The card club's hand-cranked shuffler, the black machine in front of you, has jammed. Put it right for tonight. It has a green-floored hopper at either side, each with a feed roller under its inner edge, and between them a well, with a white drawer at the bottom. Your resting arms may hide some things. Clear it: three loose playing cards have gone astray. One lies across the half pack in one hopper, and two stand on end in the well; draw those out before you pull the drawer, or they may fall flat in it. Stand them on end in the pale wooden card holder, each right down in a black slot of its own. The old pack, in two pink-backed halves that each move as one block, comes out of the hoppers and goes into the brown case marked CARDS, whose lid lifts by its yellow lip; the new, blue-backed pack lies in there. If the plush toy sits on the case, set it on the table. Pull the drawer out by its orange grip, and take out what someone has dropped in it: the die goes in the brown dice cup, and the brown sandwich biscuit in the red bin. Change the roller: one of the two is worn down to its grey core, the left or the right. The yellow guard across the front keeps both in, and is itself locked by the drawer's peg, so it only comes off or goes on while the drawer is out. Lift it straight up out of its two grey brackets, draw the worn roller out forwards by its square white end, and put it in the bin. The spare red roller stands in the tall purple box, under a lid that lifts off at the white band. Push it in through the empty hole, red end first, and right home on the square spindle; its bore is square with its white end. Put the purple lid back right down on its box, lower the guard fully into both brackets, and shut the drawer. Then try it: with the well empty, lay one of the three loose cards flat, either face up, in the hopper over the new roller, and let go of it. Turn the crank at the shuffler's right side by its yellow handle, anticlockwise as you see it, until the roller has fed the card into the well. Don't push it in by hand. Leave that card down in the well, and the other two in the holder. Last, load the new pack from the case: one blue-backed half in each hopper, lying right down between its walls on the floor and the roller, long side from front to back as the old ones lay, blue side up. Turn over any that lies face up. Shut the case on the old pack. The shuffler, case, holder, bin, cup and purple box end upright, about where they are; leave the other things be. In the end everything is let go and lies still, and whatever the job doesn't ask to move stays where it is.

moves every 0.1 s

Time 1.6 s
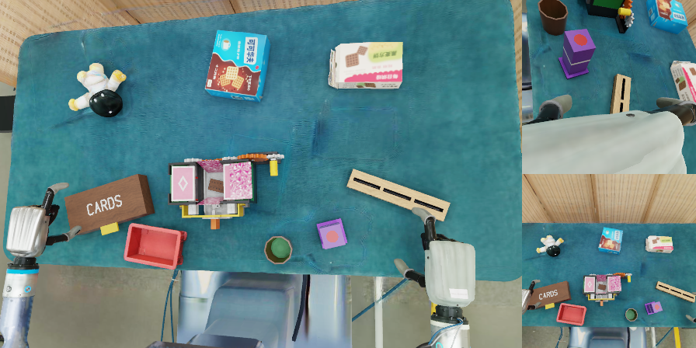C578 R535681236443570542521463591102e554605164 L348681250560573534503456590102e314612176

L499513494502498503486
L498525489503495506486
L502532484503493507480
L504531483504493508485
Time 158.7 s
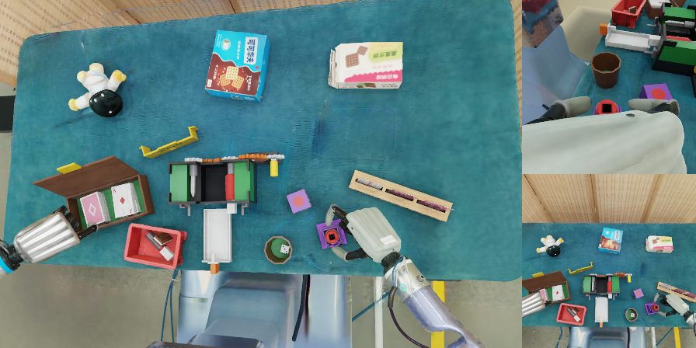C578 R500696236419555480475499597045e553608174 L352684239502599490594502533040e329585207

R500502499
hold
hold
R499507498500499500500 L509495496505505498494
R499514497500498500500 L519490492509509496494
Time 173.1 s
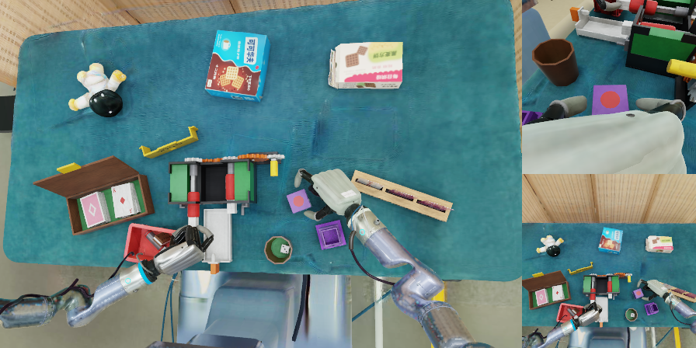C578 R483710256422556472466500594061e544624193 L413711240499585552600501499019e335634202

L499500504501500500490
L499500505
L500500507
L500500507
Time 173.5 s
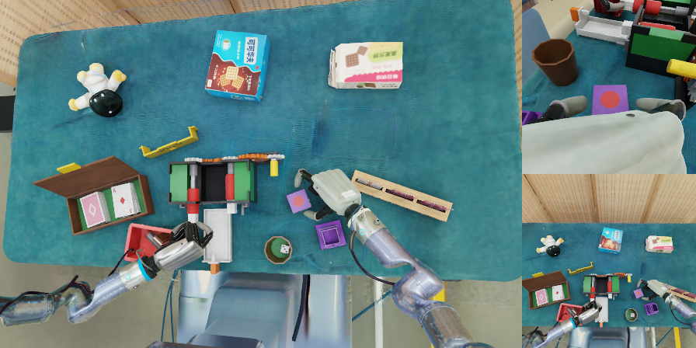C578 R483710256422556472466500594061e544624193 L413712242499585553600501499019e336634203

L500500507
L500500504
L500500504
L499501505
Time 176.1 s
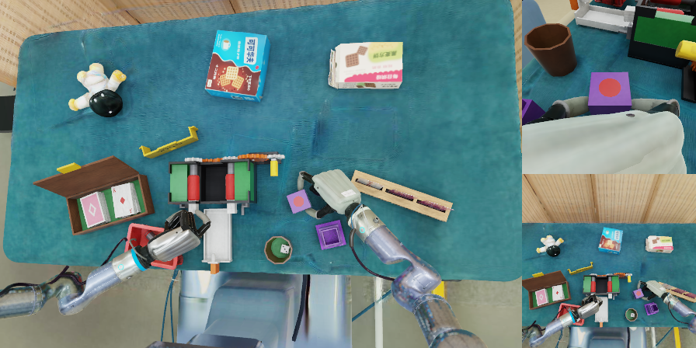C578 R483717257423556471465501594046e540629195 L413703248499585553600502499028e334626207

R498500500500500500489 L499471499
R499500500500500500489 L500464500
L499477500
L498477503498497498500
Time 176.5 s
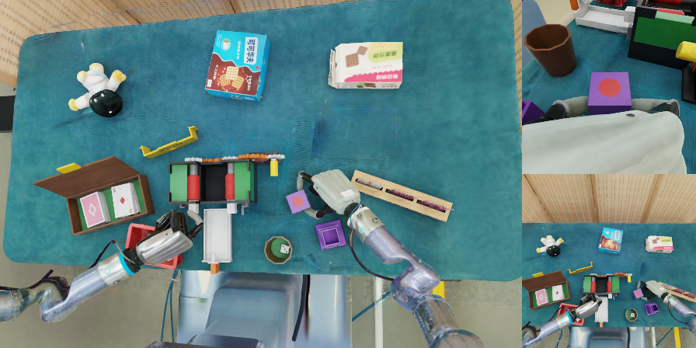C578 R483717257423557471465500594046e540629195 L413691249499585552600501500028e330617208

L497470505497494497500
L498470506498494497500
R500487500 L495483508495491495500
R500474500 L493491511492487492500
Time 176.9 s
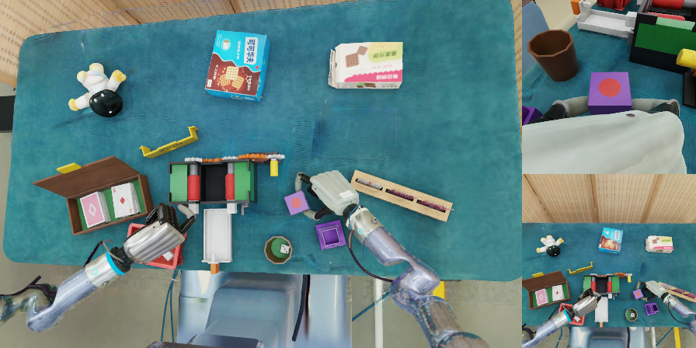C578 R482713256423556470465501594046e542626194 L411681252499588547599494512028e328612207

R508468497 L493496512493486491500
R514470490501502500490 L495499510494488492500
R515475489 L496501508494490494500
R516476487500503500490 L496501508495490494500
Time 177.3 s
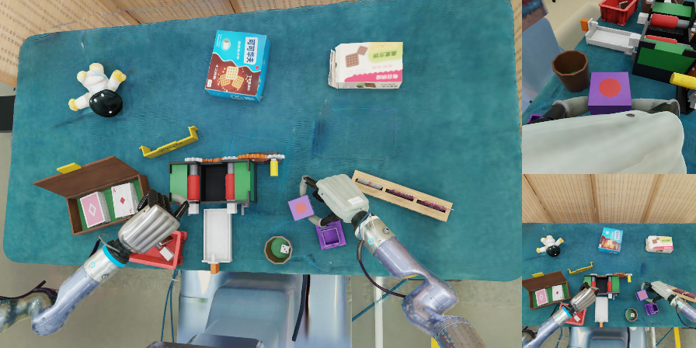C578 R487701252422556472466500594046e548615189 L409681256501592539595486530028e327615205

R519476484500504499490 L496502508495490494500
R521476482500504499490 L497502508494490493500
R513485490 L499501505497494496500
R514490488500502500490 L498502505497494496500
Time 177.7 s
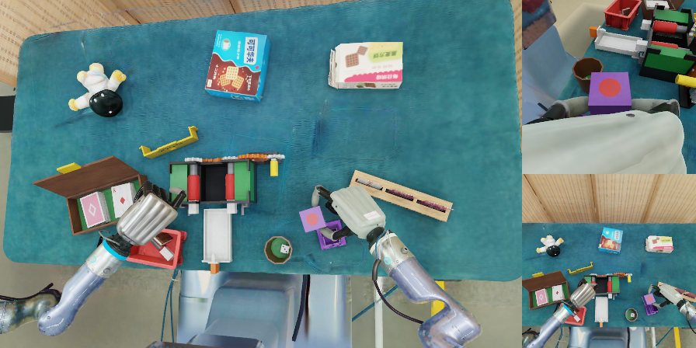C578 R493694246421557475470501596046e552607183 L407682259503594535590482540028e327618205

R519488480500503500490 L496504508495491494500
R525488476500504500490 L495504510494489494500
R519503480 L494506511493487493500
R515518483500502500490 L495507513492485491500
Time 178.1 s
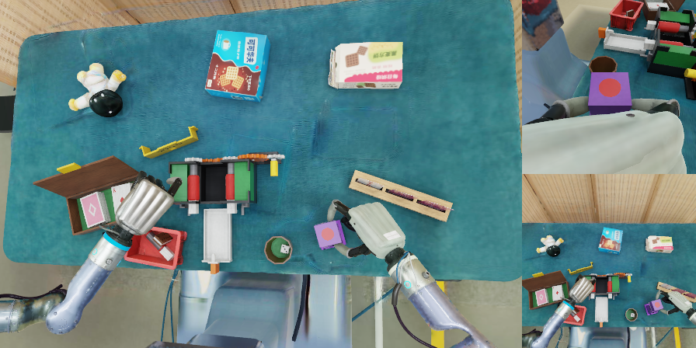C578 R501692238420556479475500597046e553602176 L405684264508596526579478558028e329623205

R507514490 L494508514492485490500
R502504497 L493509514492485490500
L493509514492484491500
L494509514492484491500
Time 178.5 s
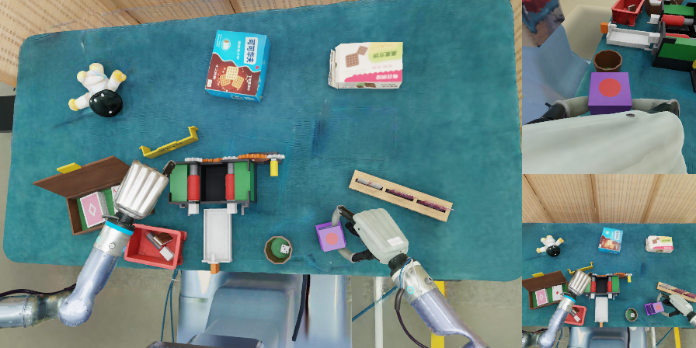C578 R503695236419556480476501597046e554605174 L402687270517597518560476576028e333628205

L495510514492485491495
L494511514492485491495
L494510514492484491500
L494510514492484490500
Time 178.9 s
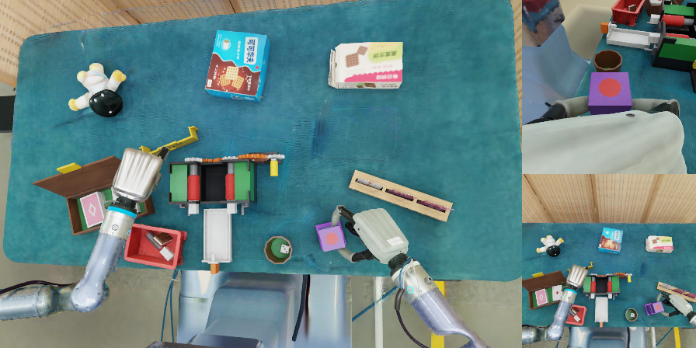C578 R503695236420556480476500597046e554605174 L399691276527596512537479590024e338632207

L494510514492485490500
L493510514492485491500
L494510513492485491500
L495511513492485491500
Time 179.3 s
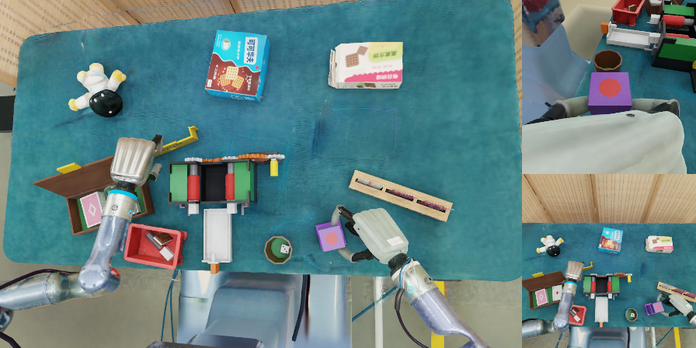C578 R503695236420556480476500597046e554605174 L396695282538592508513486598024e343635209

L494511513492484491500
L494511513492484490500
L495511512491485490500
L495511512491485491500
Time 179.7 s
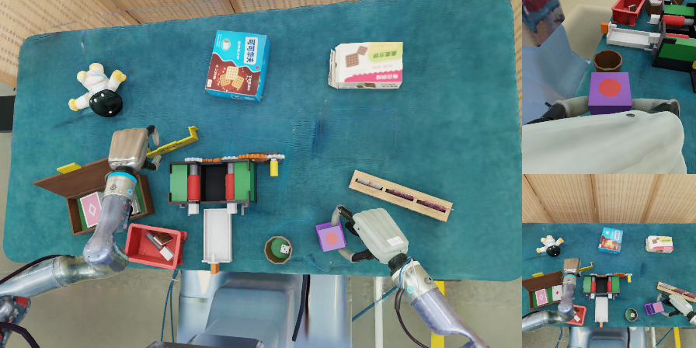C578 R503695236420556480476500597046e554605174 L393700288548587508489498599024e348636212

L496512513492485490500
L496514511493486491500
L498510506495492494500
L501509503497497497500
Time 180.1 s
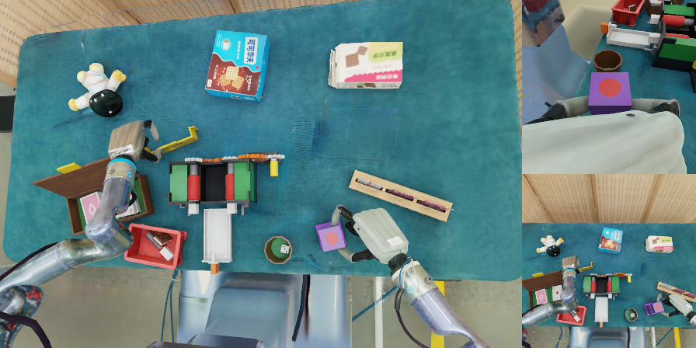C578 R503695236420556480476500597046e554605174 L391704292555583509473508596024e353637214

L500511502498498498500
L501511501
L501509500499499499500
L501507501
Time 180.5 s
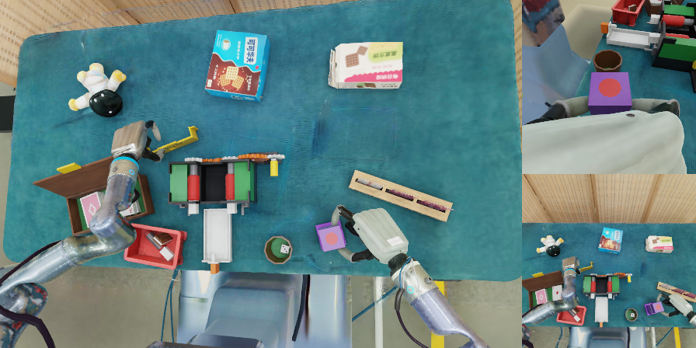C578 R503695236420556480476500597046e554605174 L390708293557582509471510595024e355638214

L501507501499499499500
L501507501
L502507501499499499500
L502505500
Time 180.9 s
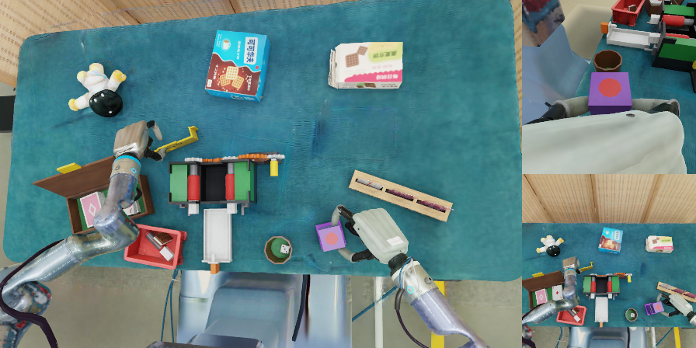C578 R503695236420556480476500597046e554605174 L390710293557582510469511594024e356638214

L502502500
hold
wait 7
R499501499
R499502499
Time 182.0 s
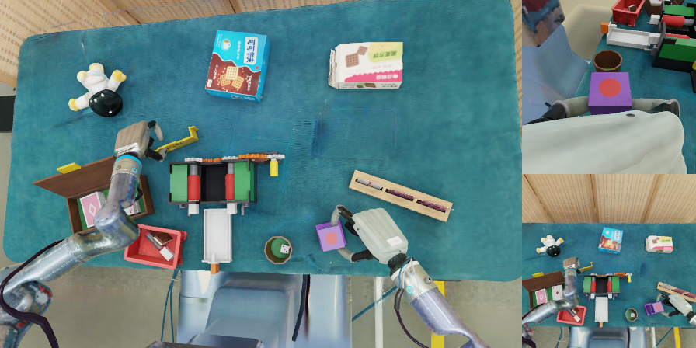C578 R502695236420556480476500597046e554605174 L391711293558581509469511594024e356638214

R499505499
R501507499
R501508499
R500507499
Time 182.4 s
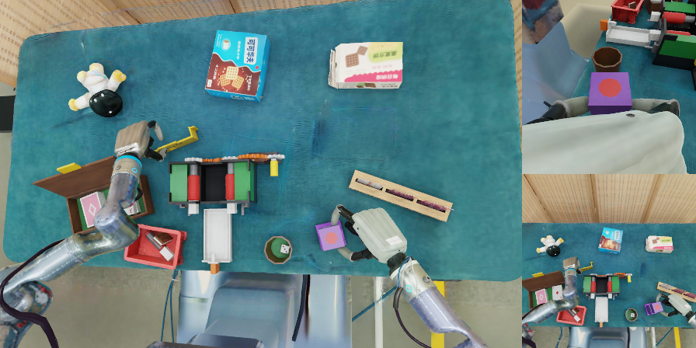C578 R502697236420556480476500597046e553608175 L391711293558581509469511594024e356638214

R499506498
R500507499
R500508499
R500505499
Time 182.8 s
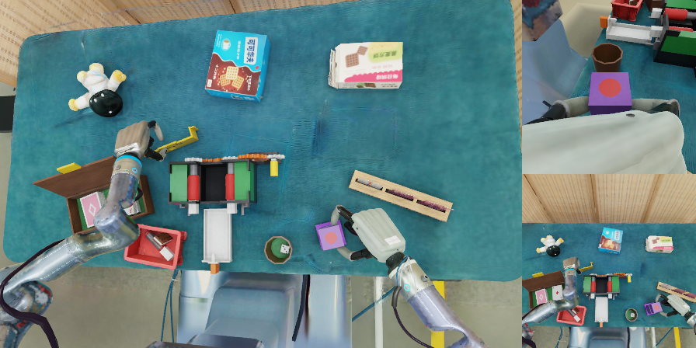C578 R502700236419556480476500597046e553610175 L391711293558581509469511594024e356638214

R500505499
R500506499
R499504499
R500500500
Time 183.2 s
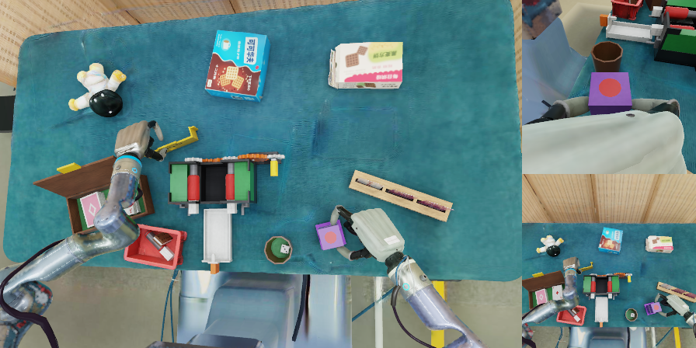C578 R502701236419556480476500597046e553611175 L391711293558581509469511594024e356639214

R500500500
hold
hold
R500500499500500500527 L501507499
R500500499500500500527 L502515498500501499500
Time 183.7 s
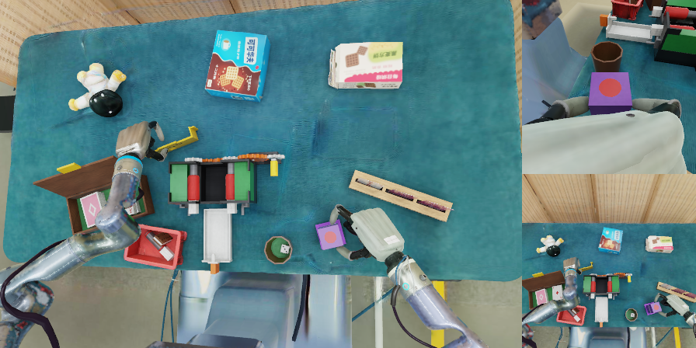C578 R502701236419556480476500597055e553611175 L391713293558581509469511595023e357639214

R500500500500500500515 L502516498
R500500500500500500505 L500514499
R500486499 L499508500500500500479
R500472499 L500503500500500500479e500495504
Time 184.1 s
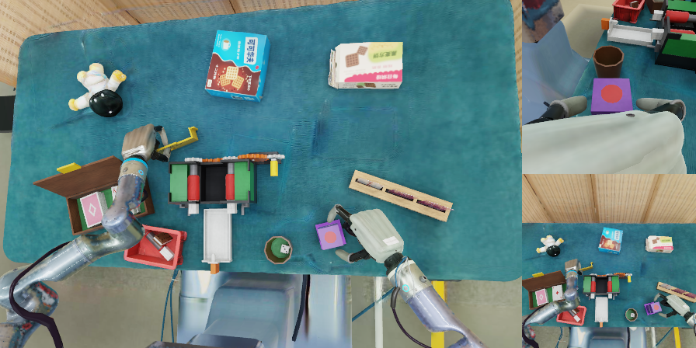C578 R501697236419555479475500597061e553607175 L391717293559580509470512595003e358641213

R502467495497498499493 Le500493505
R502469488493495498493
R501473487493494497500
R501475484492492497500
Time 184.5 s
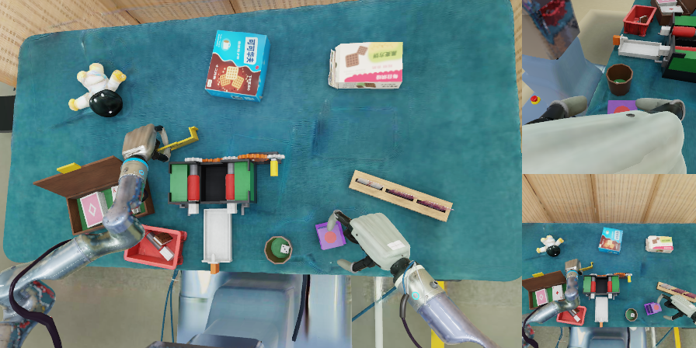C578 R502684231422554469469510595060e552590177 L392717293559581509470512595003e358639214

R501474480490490497500
R500478483492491497500
R499474479491490497500 L499485500
R499468473488488497500 L500471500
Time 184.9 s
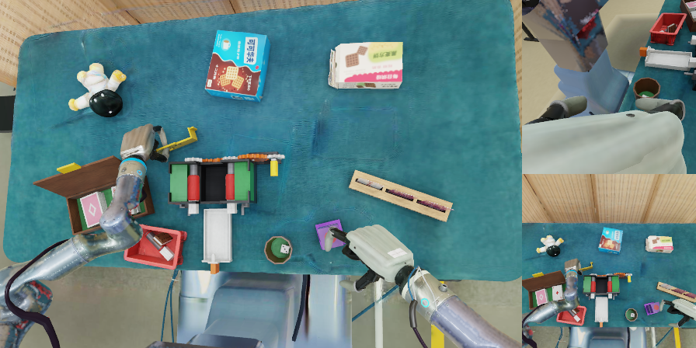C578 R501673222428550451458525587060e545574181 L391714293559581508470512595003e357638215

R503462471488487495492 L508457502503501501500e492479512
R506459468488487493492 L516451501504503503500e497477514
R515459470493493491493 L524453489503507503500
R522460473498498490500 L527459476501507501500
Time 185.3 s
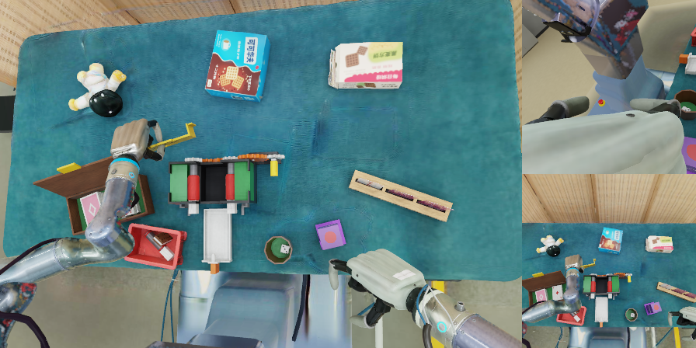C578 R504658212439547436450540577050e535559179 L397697291557582509475507596003e355631219

R523473483503503491500 L523473471498507500500
R519485492507506493500 L519483472497506500500
R518490496507509495500 L516487471497505500500
R513493498504506497500 L513491480498504500500
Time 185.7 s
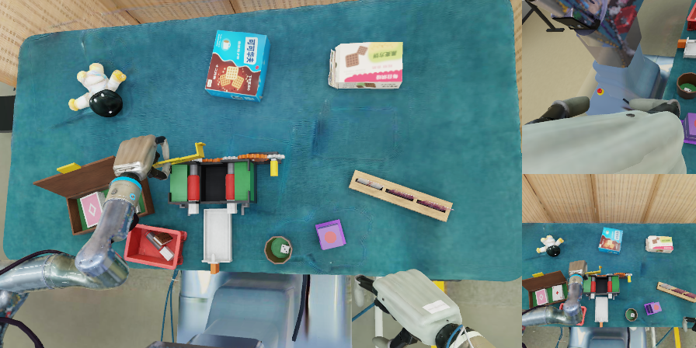C578 R513649207441559445461539584048e527550170 L407688278557582500484511598003e355628220

R512495500505506498494 L511493480498504499500
R516495502508506497494 L514492473497505499500
R519495502508508496500 L516492469496506499500
R512496501505506498500 L511494479497504500500
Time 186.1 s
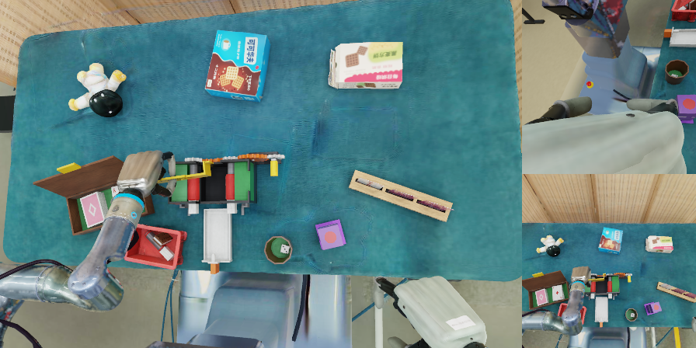C578 R520648207440567456470532590042e525548169 L412685268558581492491516598003e356627221

R513498503506506499500 L512496478497504500500
R518499506509506498500 L515497471496505499500
R520499506509507498500 L518497467495506498500
R514499504506505499500 L511497478497504499500
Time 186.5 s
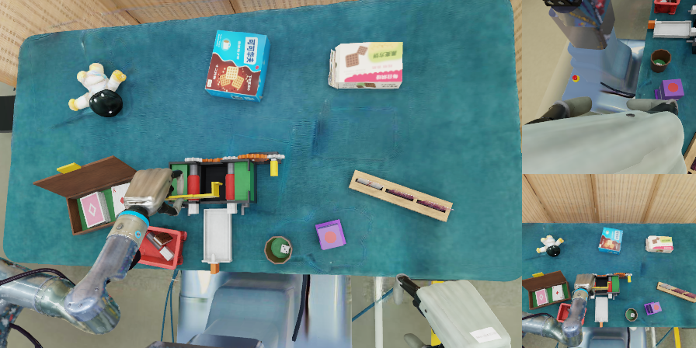C578 R526647209440573468476523595042e526549169 L416684258558580485497521598003e358628221

R515501507507504499494 L512503478498504500500
R520503510510504499494 L515508473497505500500
R523504511511506500500 L518511468496506499500
R515502507507504500500 L511507480497504499500
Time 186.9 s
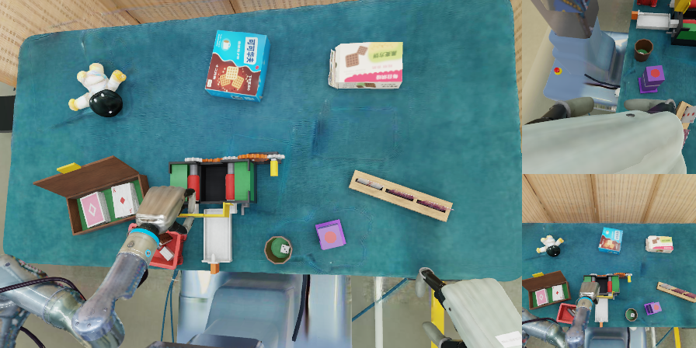C578 R534648213440578482483509598036e532554170 L422687247557579477503526597003e362631221

R517504511508503500500 L507515488e503503499
R525508517513503500500 L506525491e501507496
R524509516512504501500 L505525492499502500500
R520511517510504501494 L503516498502501500500
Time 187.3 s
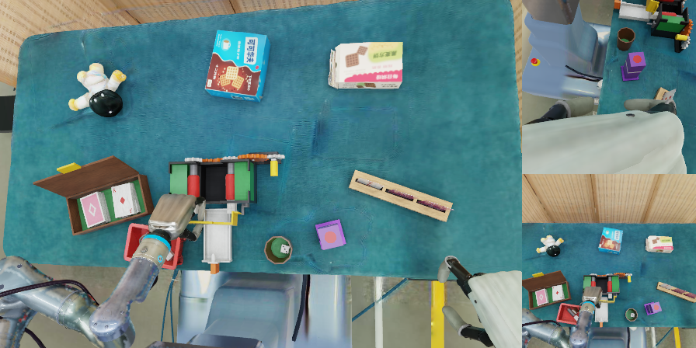C578 R543651219440580497487494599034e541563171 L425696244557578476505526596003e363634220

R521515521510504500494 L501510504506499500500
R522518522509504499500 L500509504507498500500
R513511514506503500500 L499506503504498500500
R510514513504504500500 L500506503504499500500
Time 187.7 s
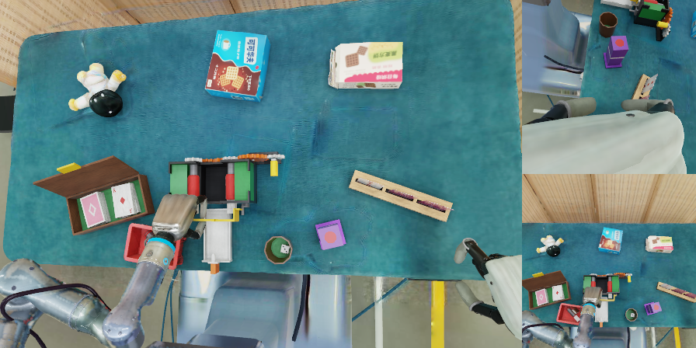C578 R550657226441580509492483598030e547573172 L425699245558580483503519598003e364637218

R512521518504505499500 L500508505507498500500e508501501
R514526521503506499500 L500510503507498501500e511501501
R508516515502504499500 L500505502505500501500
R505517514501504499494
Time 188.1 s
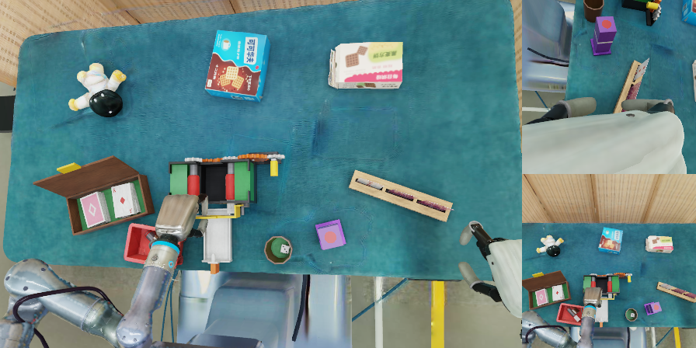C578 R554666233444581515498480598028e550581173 L425702246558581490501512599003e367637218

R506524519500505499494
R505530521499506500500
R504518514499505500500 Le504493506
R502519513499505500500 Le505492506
